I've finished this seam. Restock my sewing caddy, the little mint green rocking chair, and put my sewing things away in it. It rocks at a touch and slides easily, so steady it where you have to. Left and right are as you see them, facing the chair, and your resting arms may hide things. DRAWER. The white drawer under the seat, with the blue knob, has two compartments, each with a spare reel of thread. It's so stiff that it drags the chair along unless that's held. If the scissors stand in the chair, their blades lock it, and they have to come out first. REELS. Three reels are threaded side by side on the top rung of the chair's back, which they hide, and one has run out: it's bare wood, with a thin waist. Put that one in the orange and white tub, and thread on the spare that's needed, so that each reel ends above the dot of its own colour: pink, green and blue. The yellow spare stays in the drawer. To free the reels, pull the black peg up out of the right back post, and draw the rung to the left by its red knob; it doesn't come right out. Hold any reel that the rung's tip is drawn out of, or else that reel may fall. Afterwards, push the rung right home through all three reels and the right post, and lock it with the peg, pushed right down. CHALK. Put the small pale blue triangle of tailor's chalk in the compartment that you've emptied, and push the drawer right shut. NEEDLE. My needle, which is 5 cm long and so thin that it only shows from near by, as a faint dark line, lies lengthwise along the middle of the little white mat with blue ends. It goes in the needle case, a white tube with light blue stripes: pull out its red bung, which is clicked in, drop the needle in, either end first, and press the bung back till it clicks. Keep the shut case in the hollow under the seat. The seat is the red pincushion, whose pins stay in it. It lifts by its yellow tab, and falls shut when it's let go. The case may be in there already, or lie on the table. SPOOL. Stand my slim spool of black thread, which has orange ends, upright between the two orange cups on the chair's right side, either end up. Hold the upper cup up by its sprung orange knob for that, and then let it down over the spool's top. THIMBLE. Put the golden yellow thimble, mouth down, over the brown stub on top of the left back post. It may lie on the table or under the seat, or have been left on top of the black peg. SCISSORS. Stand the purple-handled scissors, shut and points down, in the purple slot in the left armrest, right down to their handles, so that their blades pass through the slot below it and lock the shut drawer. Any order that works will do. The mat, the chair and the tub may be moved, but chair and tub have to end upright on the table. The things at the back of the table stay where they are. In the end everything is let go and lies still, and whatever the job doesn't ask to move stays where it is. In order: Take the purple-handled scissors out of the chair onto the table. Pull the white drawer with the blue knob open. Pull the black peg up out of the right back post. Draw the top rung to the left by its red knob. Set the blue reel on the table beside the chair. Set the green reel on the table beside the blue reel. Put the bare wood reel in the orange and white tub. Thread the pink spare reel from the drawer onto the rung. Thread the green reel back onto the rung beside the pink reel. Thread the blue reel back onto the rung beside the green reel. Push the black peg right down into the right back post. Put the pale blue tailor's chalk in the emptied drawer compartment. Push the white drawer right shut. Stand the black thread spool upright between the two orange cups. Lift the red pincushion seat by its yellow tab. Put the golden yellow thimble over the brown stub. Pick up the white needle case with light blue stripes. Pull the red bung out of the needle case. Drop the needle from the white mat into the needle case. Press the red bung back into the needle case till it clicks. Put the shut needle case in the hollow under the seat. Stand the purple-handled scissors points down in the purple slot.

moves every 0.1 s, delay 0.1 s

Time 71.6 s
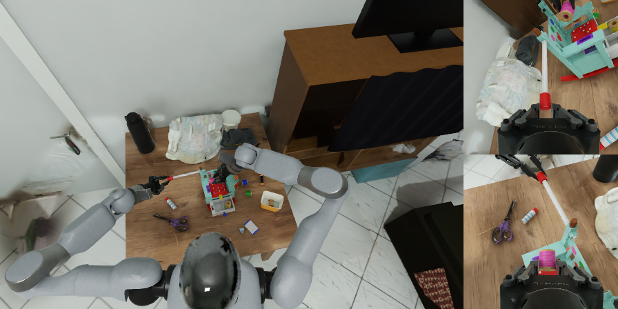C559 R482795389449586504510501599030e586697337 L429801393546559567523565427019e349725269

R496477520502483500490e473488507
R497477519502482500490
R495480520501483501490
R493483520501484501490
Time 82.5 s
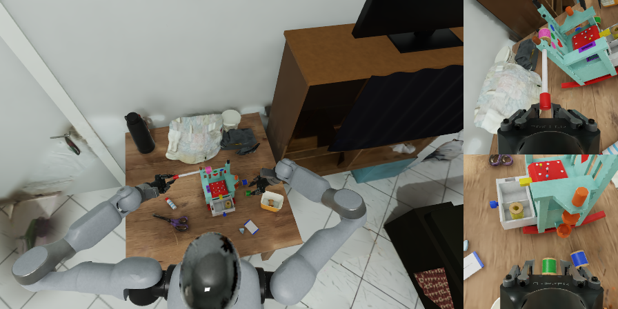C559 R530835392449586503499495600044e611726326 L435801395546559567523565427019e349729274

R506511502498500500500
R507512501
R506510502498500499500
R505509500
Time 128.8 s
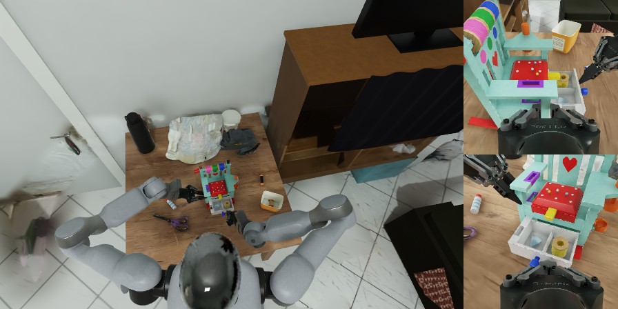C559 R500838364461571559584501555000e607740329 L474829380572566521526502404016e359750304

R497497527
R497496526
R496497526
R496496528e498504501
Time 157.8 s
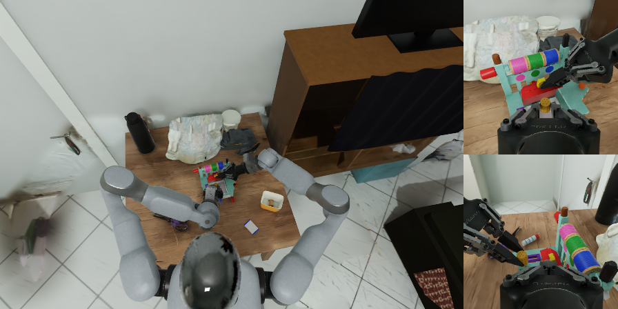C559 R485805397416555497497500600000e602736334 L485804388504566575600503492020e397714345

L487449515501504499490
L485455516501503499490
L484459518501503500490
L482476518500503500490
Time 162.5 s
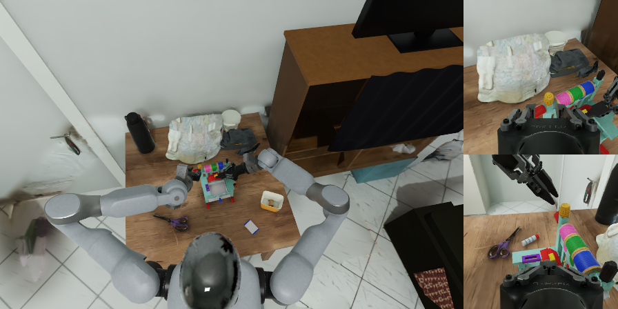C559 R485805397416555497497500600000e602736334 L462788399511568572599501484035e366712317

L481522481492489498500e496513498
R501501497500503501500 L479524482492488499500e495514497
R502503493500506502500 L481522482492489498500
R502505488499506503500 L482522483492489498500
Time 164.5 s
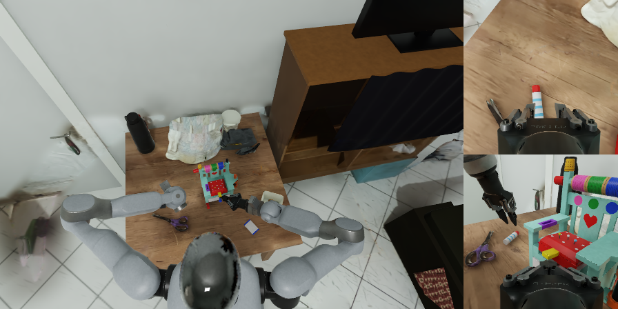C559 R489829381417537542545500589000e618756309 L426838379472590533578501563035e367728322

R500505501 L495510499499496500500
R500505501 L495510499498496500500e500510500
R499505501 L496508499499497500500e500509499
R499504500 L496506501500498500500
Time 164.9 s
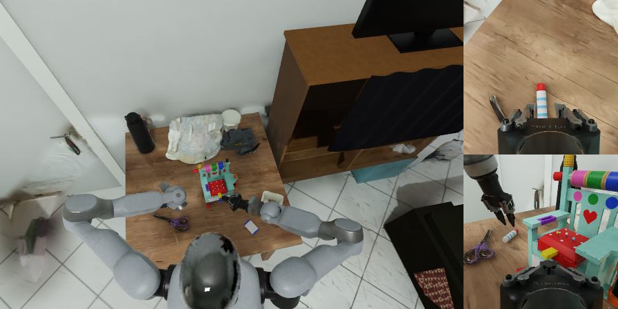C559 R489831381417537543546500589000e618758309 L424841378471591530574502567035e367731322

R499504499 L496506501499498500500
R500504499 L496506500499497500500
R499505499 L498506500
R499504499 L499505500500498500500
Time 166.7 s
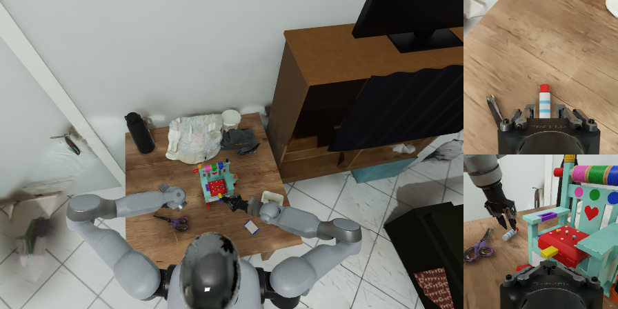C559 R489832381417537542546500589000e617759310 L421849379469591527571503570035e368734323

L498507503e498510497
L497507501
L497505503
L498505504
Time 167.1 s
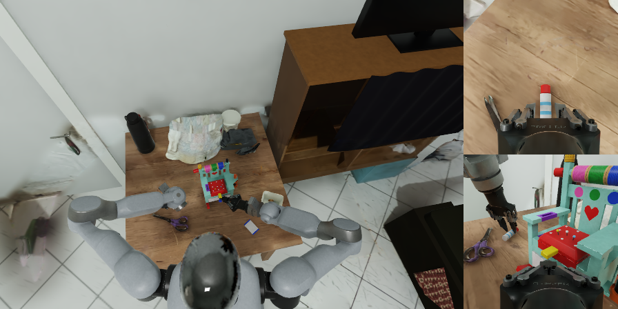C559 R489832381417537542545500589000e617759310 L420852379469591527571503570035e368737323

L498506503
L498505502
L498503501500500500465
L499501501500500500465
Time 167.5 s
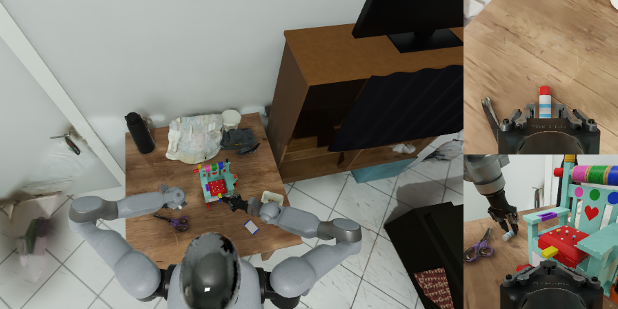C559 R489832381417537542545500589000e617759310 L420853380469591527571503571035e368738323

L499501500499500500476e498505497
L500501500499500500481e498505497
L500500500500500500481
L499500500500500500481
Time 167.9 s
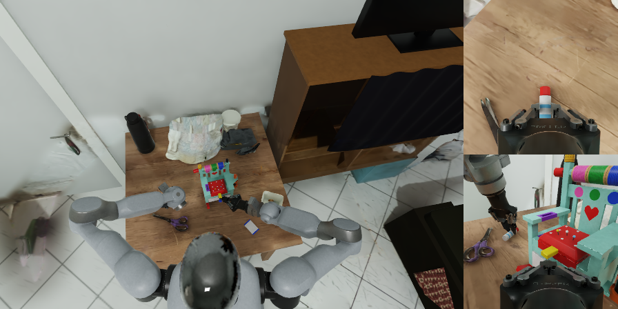C559 R489832381417537542545500589000e617759310 L420854380469591527571503571019e368739323

hold
L501486499
L504471499
L506472502
L516484498502508500490
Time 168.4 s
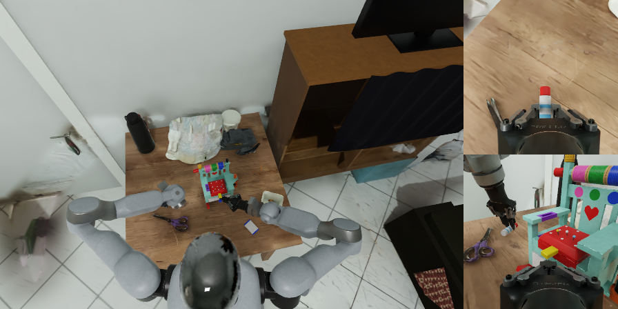C559 R489832381417537542545500589000e617759309 L420848380469591526571503571019e367737322

L523492492502514500490
R508500489 L532494488502516500490
R517500477 L534495489502516500490
R518500478502494497500 L535495488502517500490
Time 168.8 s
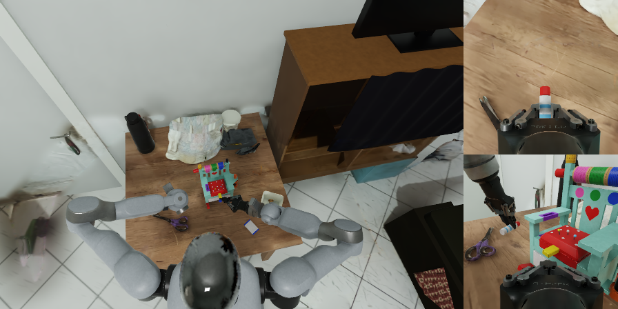C559 R491832379417537542545499589000e618758308 L430844378474590534582502557019e368736323

R513499486505488494500 L533495489503516500490
R512495498507486492500 L534495488503516499490
R514496501507486491500 L534496488502516499490
R514496501507486491500e502491501 L533495488502516500490
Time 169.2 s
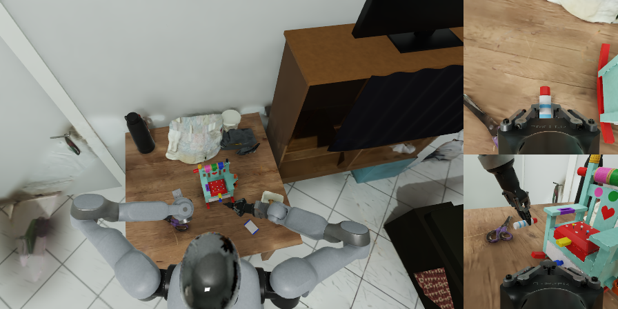C559 R495833372414541532531492595000e621754305 L441843374482589542592500540019e370736325

R514496501507485491500e501493501 L534495489502516500490
R514495502508485491532 L534495489502517500490
R513493504508486491532 L533495489503516500490
R512493502508485492526 L533495489503516500490
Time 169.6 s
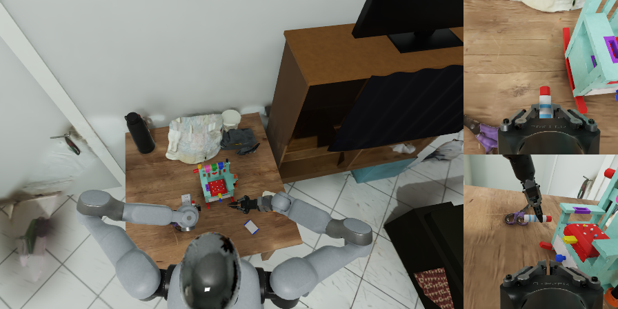C559 R501832370415551514504479598015e622750307 L457841370494587548599499515019e374736330

R512495500508485492509 L533496488502516500490
R512497500507485491500 L532495489502516500490e510505509
R511495500507484491500 L533495489503516500490e511506509
R511494501508485492500 L534495489503516500490
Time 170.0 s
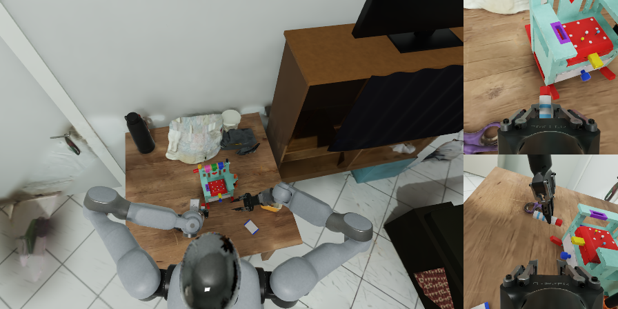C559 R506831369421561501478470593032e621746310 L470839365505586552600499492019e379737335

R512495500508485492500e497496507 L534495488502516500490
R512496498507485491500e496497507 L532495489502516500490
R510493501507485492500 L532495490503516500490
R510493501507484492500 L532495490503515500490e512506508
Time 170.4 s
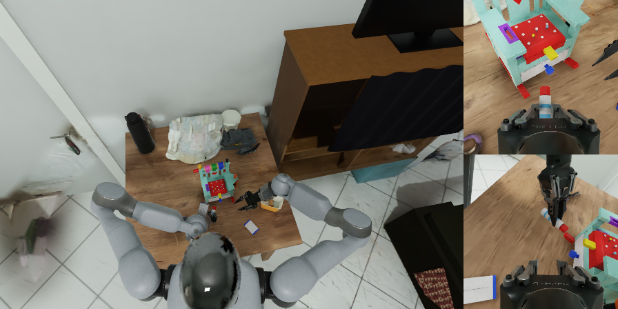C559 R510830367429570491457466584032e619744313 L482838361515584552596500472019e384737339

R510494501508484492500 L532495489503515500490e512507507
R505496501505491496500 L520497494501509500490
R504497500504493496500 L517497495501508500490
R506498498504491495500 L519496496502509500490
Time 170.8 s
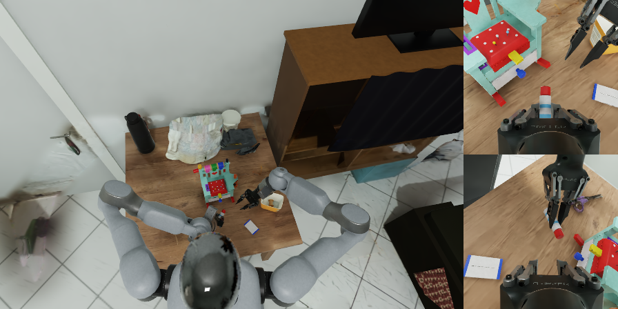C559 R514828367438577485438464570032e617741317 L493837357525583550589501454019e389739342

R504495498504490495500 L520496495502510499490
R502497499503494497500 L511498498501506500490
R497498497502497499500e500503500 L508498499501504500490
R496499494 L510497499502504500490e504504502
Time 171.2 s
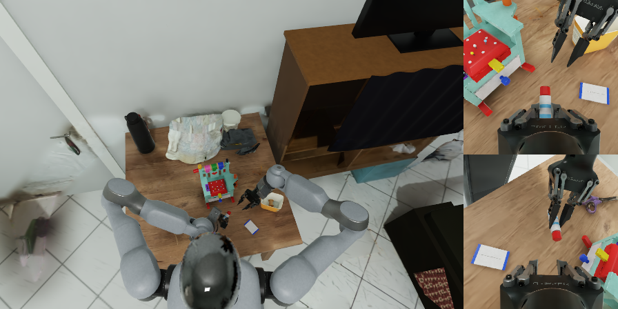C559 R516828366446582482428466560032e616739319 L500836355531582548583501444019e392738344

R495499493500499500500 L510497499502505500490e504505502
R496499495 L509498498501504500490
R496499497501499499500 L508498500501503500490
R497500497 L507498500501503500490
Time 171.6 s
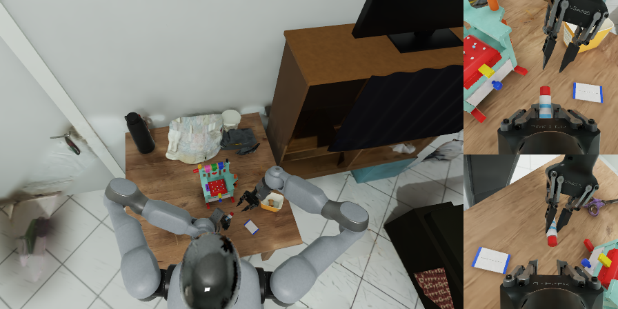C559 R515828364447582481427466560032e616740319 L503836354534581547580502439019e394739345

R496499496 L507498500501503500490
R497499496501499500500 L507497500
R497499497 L506497500501502500490
R498499498 L503498502
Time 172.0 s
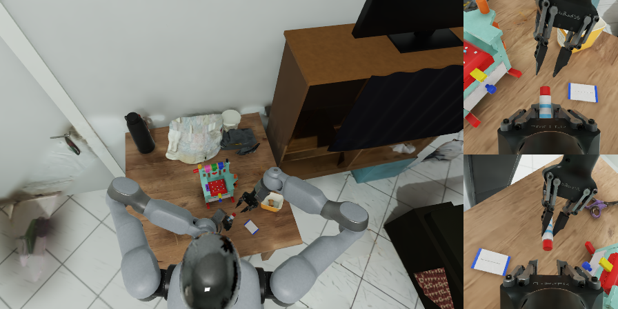C559 R514829363448583482426466558032e616740319 L506835353536581546577503436019e395739346

L501498502
L501498502
L501498502
L501498502
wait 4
R497501497
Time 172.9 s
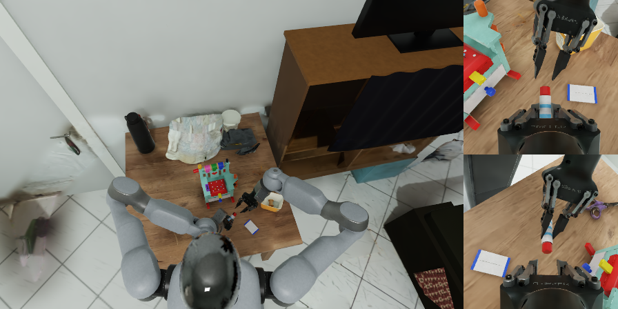C559 R513829362448583482426466558032e616740319 L507835353536581547576503436019e396739346

R494503494
R493503491
R494503491
R495503493
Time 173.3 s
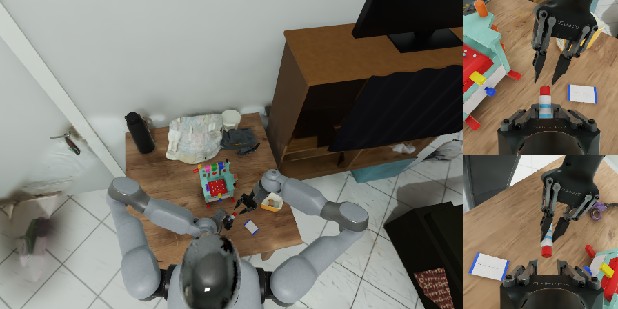C559 R512829361448583482426466558032e616740319 L507835353536581547576503436019e396739346

R495503494
R495502494
R495502494
R496502495
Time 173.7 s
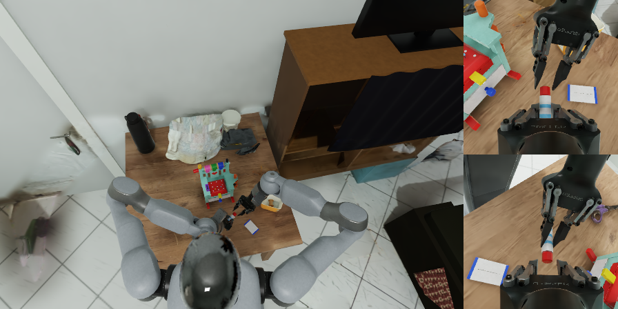C559 R510830359448583482426466558032e616741319 L507835353536581547576503436019e396739346

R497501496499499500468
R498501497499499500468
R499501498499499500479
R499501499499500500483
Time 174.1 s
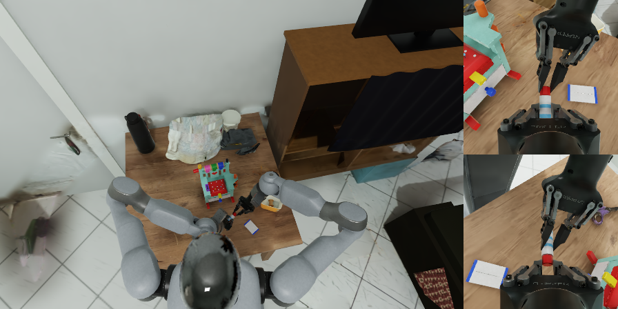C559 R509830358448583482426466557018e615741319 L506835353536581547576503436019e396739346

R499501499500500500483
R499501498500500501483
hold
hold
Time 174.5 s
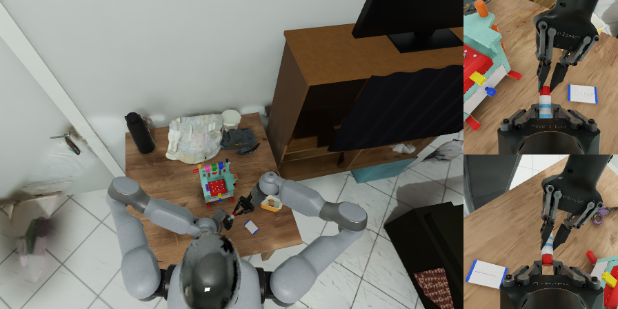C559 R509830358447583482426466558018e615741319 L506835353536581547576503436019e396739346

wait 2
R504499503
R507497508
R509497511
R508498510
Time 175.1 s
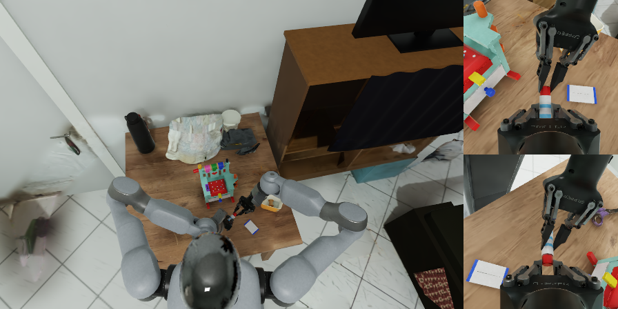C559 R510830358447582480425465557018e616741319 L507834353536581547576503436019e396739346

R508498511 L498502499
R510498512 L498502498
R511498513 L497502498
R509498511 L497502498
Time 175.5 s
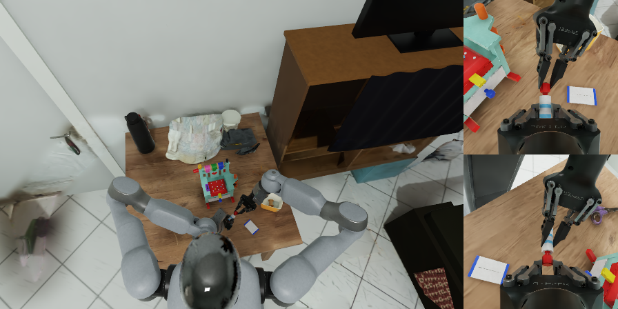C559 R512829360447582480425466557018e616741319 L507834354536580547576503436019e396739346

R506497510 L499502498
R505496510
R504496509
R502497508
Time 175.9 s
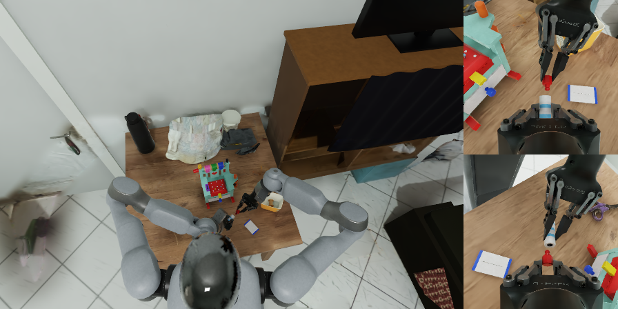C559 R514829361447583480425466557018e616740319 L507835353536581547577503436019e396739346

R501497506
R501497506
R501497505
R501497505
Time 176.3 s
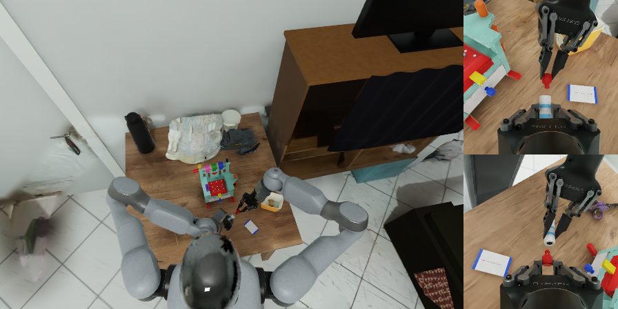C559 R514829362447583480425466557018e616740319 L506835353536581547577503436020e396739346

R500498504
R500499503
hold
hold
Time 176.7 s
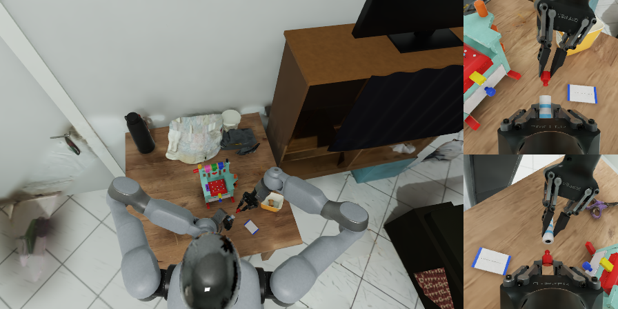C559 R514829363447583481426466557018e616740319 L507835353536581547576503436020e396739346

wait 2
R503508500501507501490
R506516500503514502490
R510523494503516502490
R508524491503515503490
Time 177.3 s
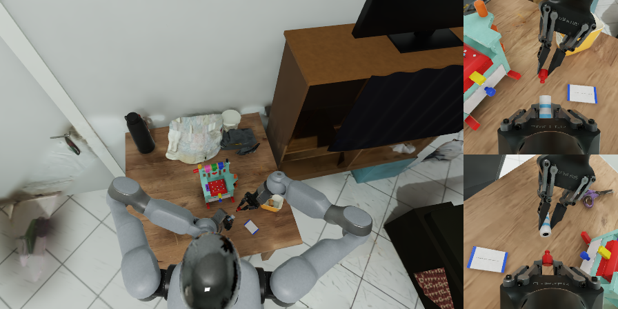C559 R516832366443582492435461566018e619741314 L507835353536581547576503436020e396739346

R505516491492522501490
R502507490480528500490
R499501495478530500490e501512494
R500501498478530500490e501514493
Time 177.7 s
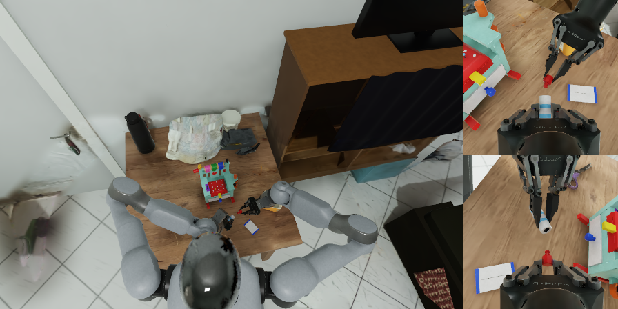C559 R518837364442581501464473589018e623744307 L507835353536581547576503436020e396739346

R500502496478530501490
R501502498478530500490
R505512499489525502490
R507519500500519504490
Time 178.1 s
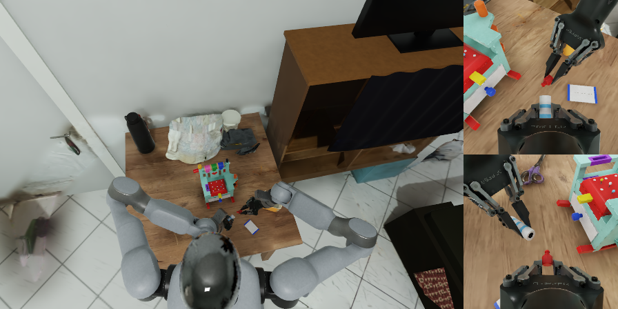C559 R518837364441581503506501600018e623748304 L507835353536581547576503436020e396739346

R506517491500510503490
R502513492500507503490
R501512497502508503490
R504515493501507502490
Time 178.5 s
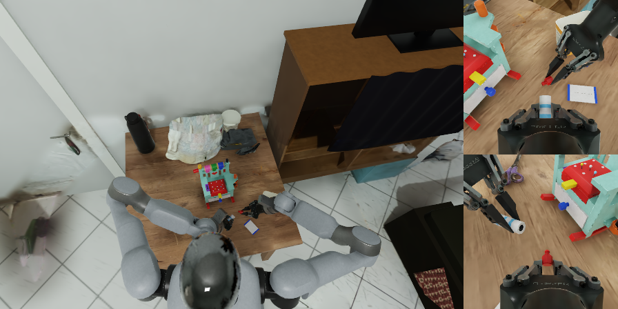C559 R521843364439578515524500597018e626750298 L507835353536581547576503436020e396739346

R501510493500504502490
R500508495
R499508496
R500509497
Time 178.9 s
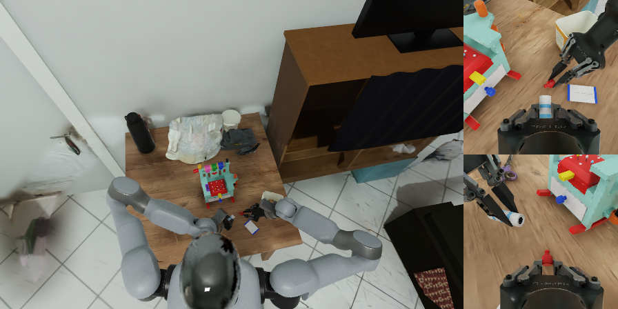C559 R521846363438576519529499596018e627751295 L507835353536581547576503436020e396739346

R500509496
R500509497
R500509497
R500507497500500500515
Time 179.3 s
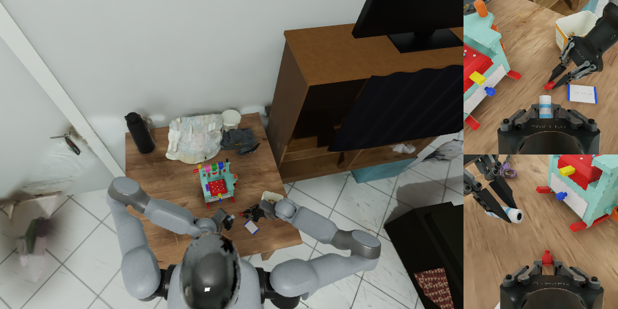C559 R521849363438576519529500596018e626752295 L507835353536581547576503436020e396739346

R500505496500500500515
R500503496499500500513
R500502496
R500502497
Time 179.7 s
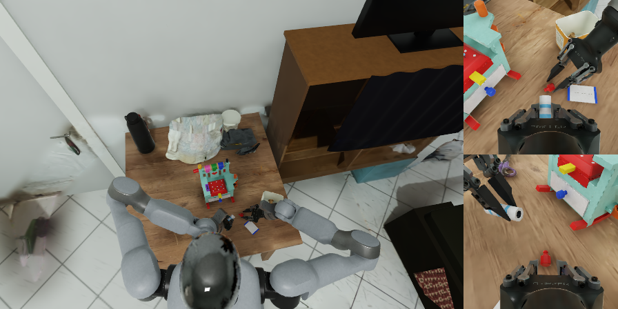C559 R521850363438576520530499596031e626753295 L507835353536581547576503436020e396739346

R500502497
R500502497
R500502498
hold
hold
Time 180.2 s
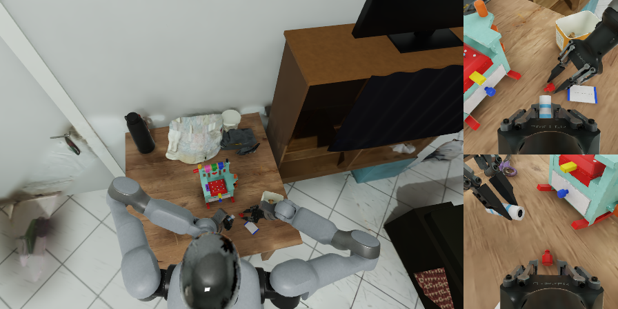C559 R521850363438576519530500596032e626752294 L507835353536581547576503436020e396739346

hold
R503488497500502500500
R505476495500504500500
R510480489501510500500
R514491483502515500500
R517501471500516500478
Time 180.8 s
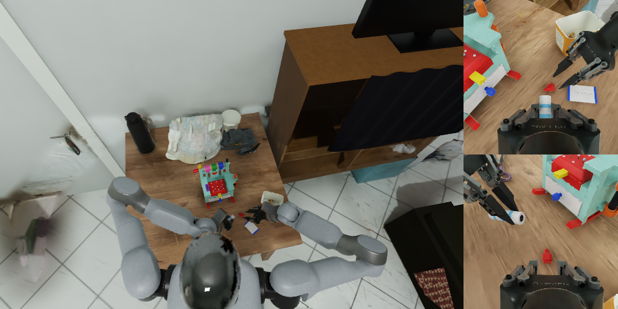C559 R525845360441576526540499592032e629748288 L507835353536581547576503436020e396739346

R516502470499516501478
R514502473499515501484
R512501477500513501500
R509500481500510501500
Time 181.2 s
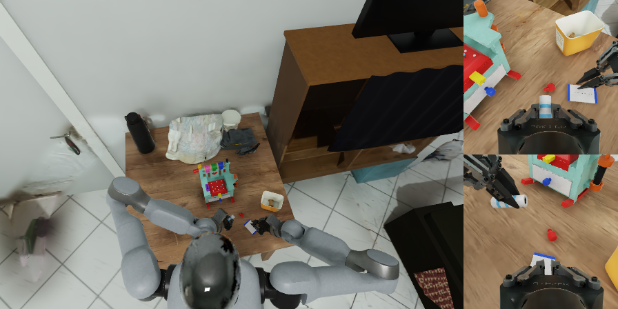C559 R533846350449576539560499580011e632743276 L507835353536581547576503436020e396739346

R504500488499505500500
R503500492500504500500
R505499493501505500500
R505500490500505501500
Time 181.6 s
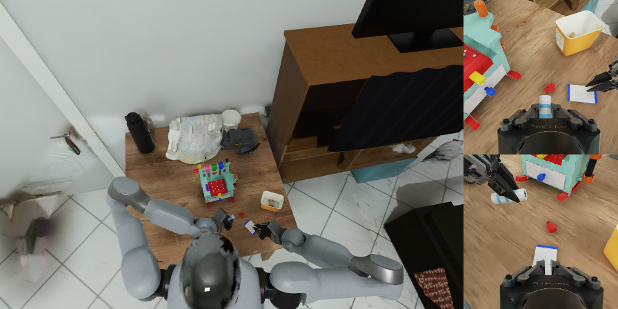C559 R536847346453576544567499574010e633741271 L507835353536581547576503436020e396739346

R503499492500505501500
R503500494500504500500
R502500494500503500500
R502499495500503501500
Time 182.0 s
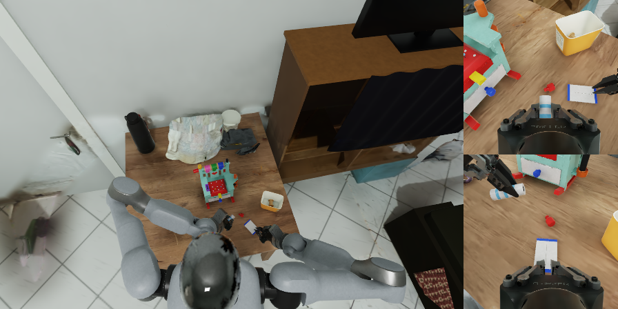C559 R538847343455576547572499570010e633739269 L507835353536581547576503436020e396739346

R502499495500504501500
R502499496
R500499497
hold
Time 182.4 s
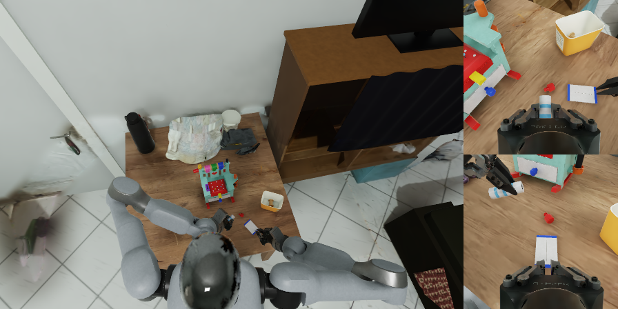C559 R539847341457576548574500567010e634738268 L507835353536581547576503436020e396739346

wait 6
R497503503
R495506505
R495507505
R498507504
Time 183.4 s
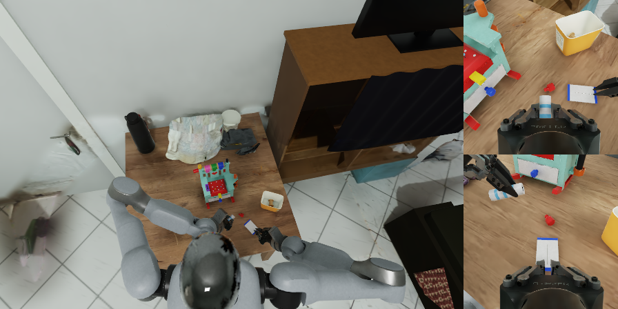C559 R537848342456576549574500567010e633739269 L507835353536581547576503436020e396739346

R498506503
R499506502
R500506502
R501506501
